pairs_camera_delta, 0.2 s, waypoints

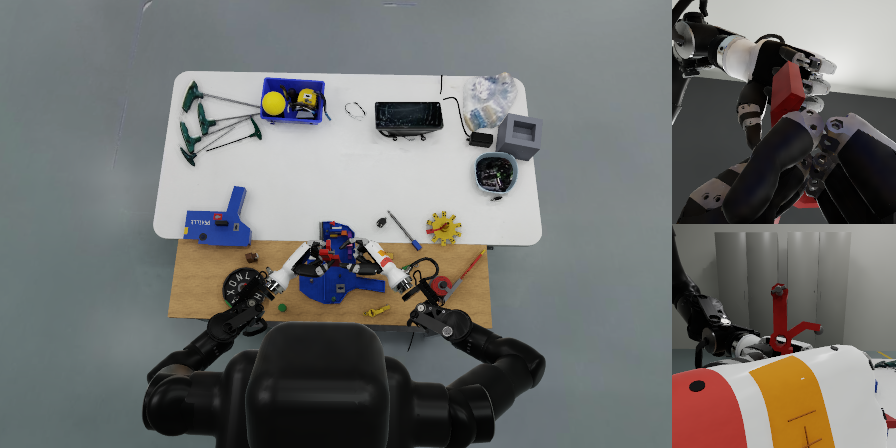R 13 82 1129, -99 -6 -16, 1 -96 29, 35, tips -41 124 185, -43 179 202, -46 125 145, -65 132 133, -87 137 128. L -7 86 1147, 94 -11 -32, 4 -91 41, 10, tips 36 114 196, 39 161 207, 41 119 149, 61 124 139, 84 127 136. Camera 1306, 0 -29 -96

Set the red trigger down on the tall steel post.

R: position x=-13 y=+2 z=-4 rotation rx=+0.1 ry=+0.3 rz=-0.2 grip=-3 thumb thumb_x=+0 thumb_y=+1 thumb_z=+0 index index_x=+0 index_y=+0 index_z=+0 little little_x=+0 little_y=+0 little_z=+0 | L: position x=+0 y=+1 z=+1 rotation rx=-0.1 ry=-0.2 rz=+0.2 grip=-10 thumb thumb_x=+0 thumb_y=+0 thumb_z=+0 middle middle_x=+0 middle_y=+0 middle_z=+0
